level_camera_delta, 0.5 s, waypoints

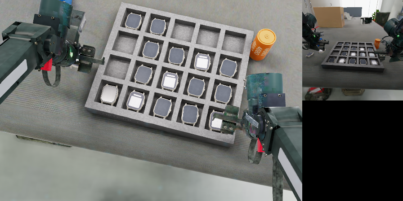R 220 753 220, 8 96 29, -97 0 26, 52. L -179 733 382, 10 93 35, -97 1 24, 38. Camera 803, 0 94 35, 100 0 0

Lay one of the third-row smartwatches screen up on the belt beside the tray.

R500505502499500499499 L449497475501502500490
